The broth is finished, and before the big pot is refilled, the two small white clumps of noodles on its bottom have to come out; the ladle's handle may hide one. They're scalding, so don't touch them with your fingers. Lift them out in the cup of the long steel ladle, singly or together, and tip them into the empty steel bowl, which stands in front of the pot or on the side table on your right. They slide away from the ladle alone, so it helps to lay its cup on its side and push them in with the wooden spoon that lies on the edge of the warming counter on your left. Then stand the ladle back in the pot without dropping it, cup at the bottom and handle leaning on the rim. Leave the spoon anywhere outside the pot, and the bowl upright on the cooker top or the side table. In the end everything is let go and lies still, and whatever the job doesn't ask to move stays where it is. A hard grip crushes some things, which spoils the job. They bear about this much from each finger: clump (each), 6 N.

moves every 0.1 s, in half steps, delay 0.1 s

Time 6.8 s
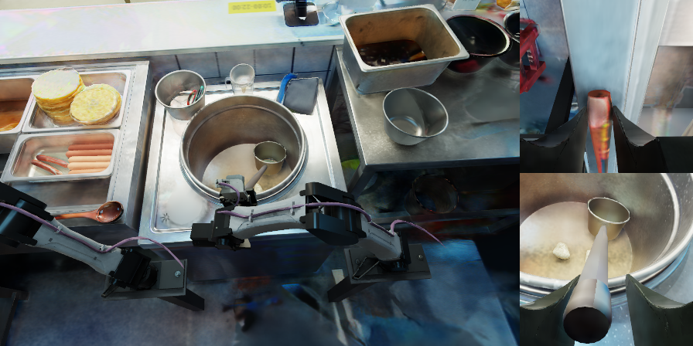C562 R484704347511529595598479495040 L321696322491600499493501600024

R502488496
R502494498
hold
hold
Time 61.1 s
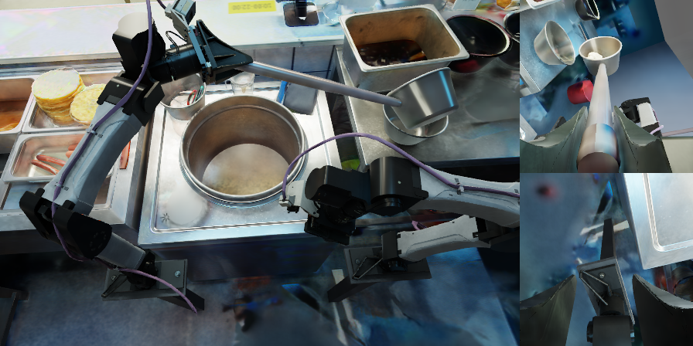C562 R531672307465593507521501598054 L491606376591501541518410461025

L590500543490490501490
L576498539490488501490
L566496536492488499490
L545498525494486499490
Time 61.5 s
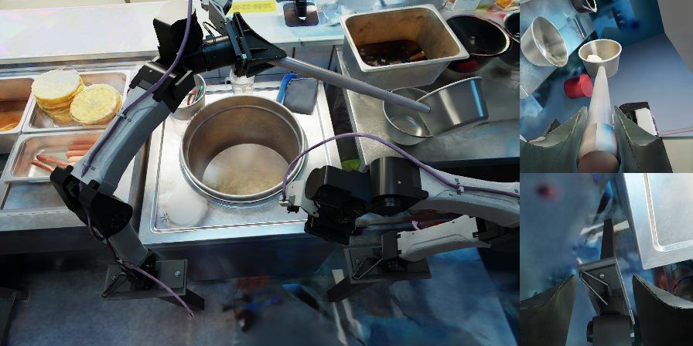C562 R531672307465593507521501598054 L507605378593504537518409463025

L530502518494486499490
L514502518494486499490
L508500521496486498490
L505502523496486498490
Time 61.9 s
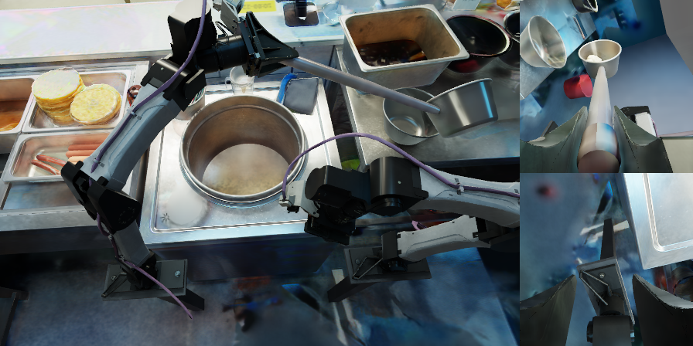C562 R531672307465593507521501598054 L512605378593505537519409464025

L506502521494488497490
L506502521494488497490
L506502521496488498490
L504502519496490500490
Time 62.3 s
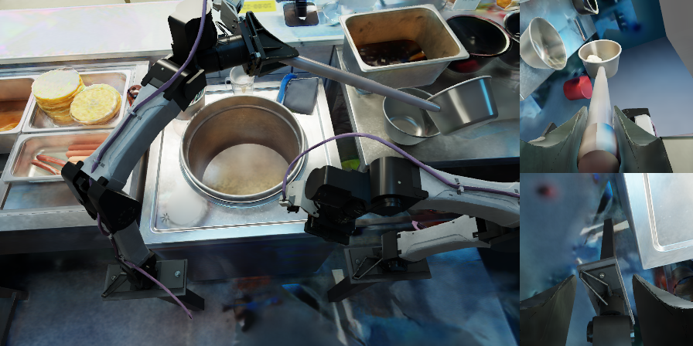C562 R531672307465593507521501598054 L512606378592505539520408466025

L502502514498492500490
L499498508
hold
L500496498
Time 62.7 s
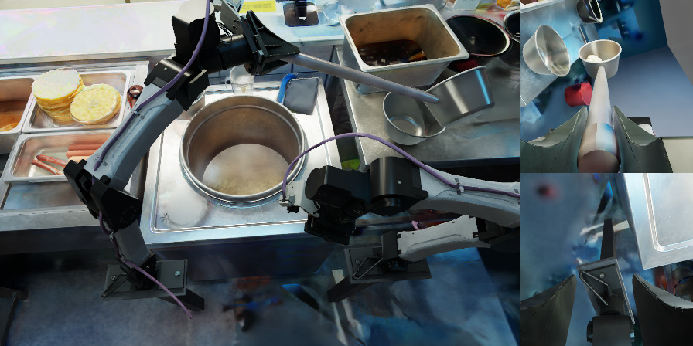C562 R531672307465593507521501598054 L512606381590506543522408468025

L501496494
L501496494
L501500494
L501500494
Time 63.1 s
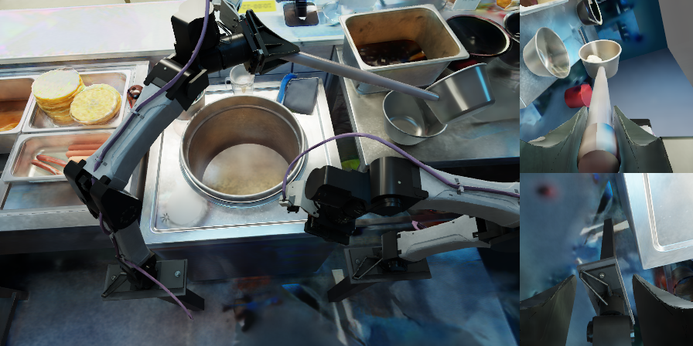C562 R531672307465593507521501598054 L512606381590506544521408468025

L500502496
L500500496
L500500496
hold
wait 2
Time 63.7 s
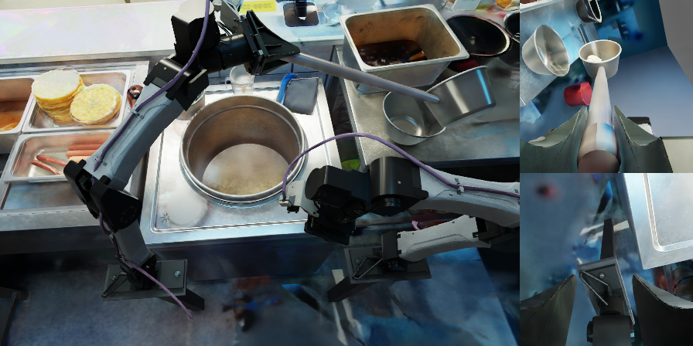C562 R531672307465593507521501598054 L512606380590506543521408468025

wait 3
L494534495498500502490
L489570491494500503490
L489596491492500503490
L487594490496500502490
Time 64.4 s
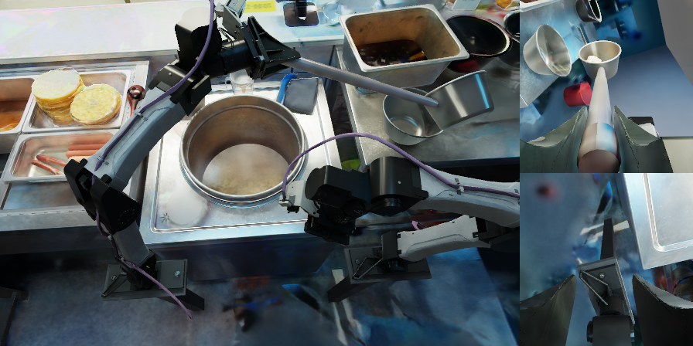C562 R531672307465593507521501598054 L513612381590506542521408468026

L488554497496498496490
L484518498493496493490
L483498506485492494490
L484494516476490495490
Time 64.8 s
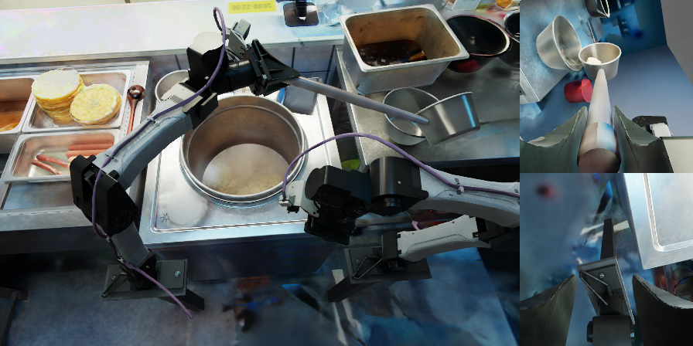C562 R531672307465593507521501598054 L514624382591507542520406472026

L483502524468488496490
L482504534466486496490
L481510544462486496490
L482518548460484495490
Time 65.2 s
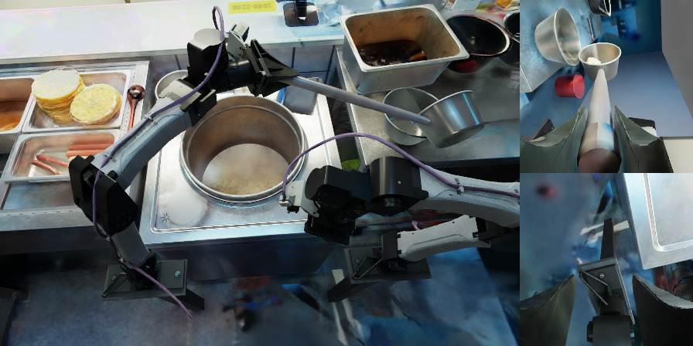C562 R531672307465593507521501598054 L513624383590513542520403486026

L482526548458484497490
L483528544458486497490
L483522540460488497490
L484518536460490495490
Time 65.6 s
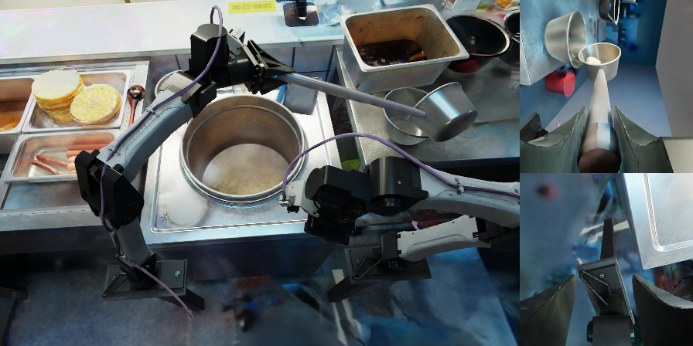C562 R531672307465593507521501598054 L512628388587523544522403508026

L489514525466492494490
L490512515470496495490
L493508509480498496490
L493504505488500497490
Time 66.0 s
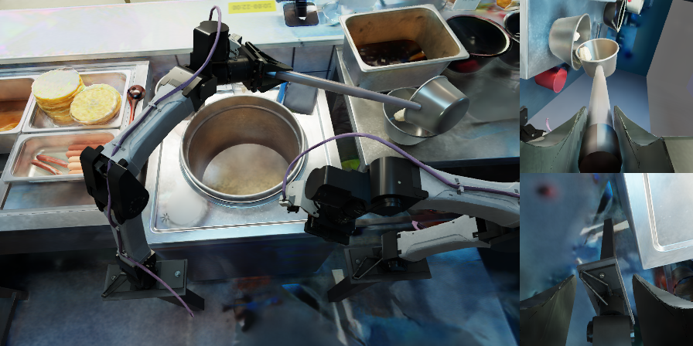C562 R531672307465593507521501598054 L511630391585529544520405524026

L493504505492502497490
L493508505494502499490
L493510505
L493514505
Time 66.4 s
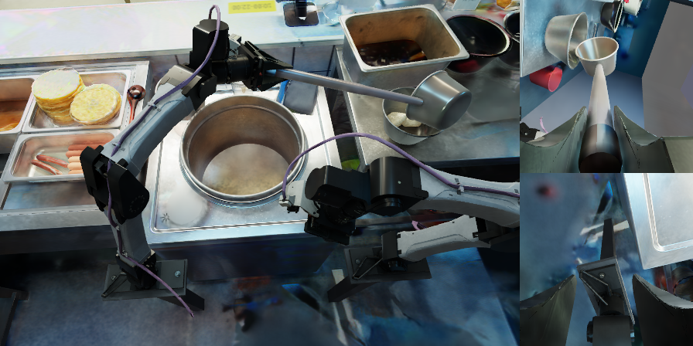C562 R531672307465593507521501598054 L511629391585529544519405526026

L496514504
L498512502
L500508498
L502504496
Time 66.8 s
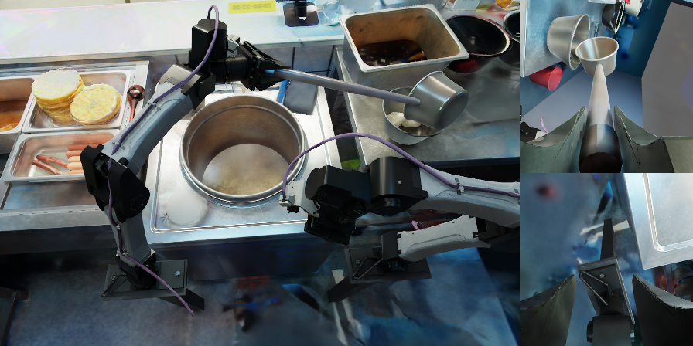C562 R531672307465593507521501598054 L510631392585530544519406528026

L502502496
hold
hold
hold
